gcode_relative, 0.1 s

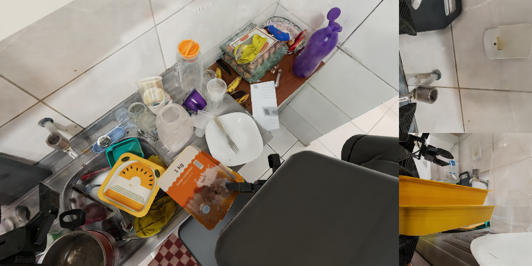R 154 -50 193, 69 72 1, 0 1 -100, 71. L 480 329 441, 92 -28 -26, -29 -96 1, 95. Camera 175 43 925, 24 -22 -95, -67 -75 0

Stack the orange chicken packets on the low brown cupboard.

T1 G91 G1 X-1.4 Y-21.1 Z3.5 A0.1 B0.1 C-1.5 S30.0
